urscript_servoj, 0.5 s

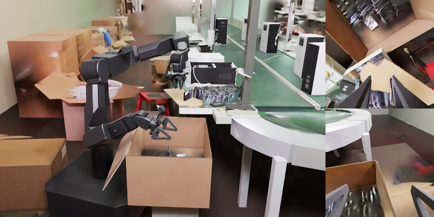R joints -10 20 -13 -108 -24 7 52, 488 -346 25, 94 2 -34, 2 -100 1, 99. L joints 107 -24 -103 97 97 -35 -82, 393 56 130, 4 3 -100, -96 29 -2, 33. Camera 902 -1604 631, -32 88 -34, 94 34 0
servoj([-0.1751, 0.3521, -0.2336, -1.8934, -0.4125, 0.1145, 0.9048]) # right
rq_move(2) # right
servoj([1.8683, -0.4160, -1.8030, 1.6983, 1.6945, -0.6187, -1.4244]) # left
rq_move(170) # left

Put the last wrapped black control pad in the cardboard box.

servoj([1.8935, -0.7242, -1.8938, 1.6475, 1.5894, -1.0575, -1.3187]) # left
rq_move(167) # left
